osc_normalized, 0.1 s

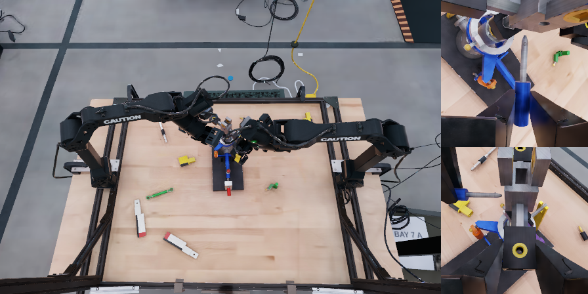R 99 -49 203, 44 55 -71, 78 -62 0, 25. L 85 43 198, -9 -53 -84, -55 -68 49, 12. Camera -300 -2 1023, 40 2 -92, 1 -100 -2

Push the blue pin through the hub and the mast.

[-0.004, 0.000, -0.016, 0.000, 0.000, 0.000, 1.00, 0.000, 0.000, 0.000, 0.000, 0.000, 0.000, 1.00]
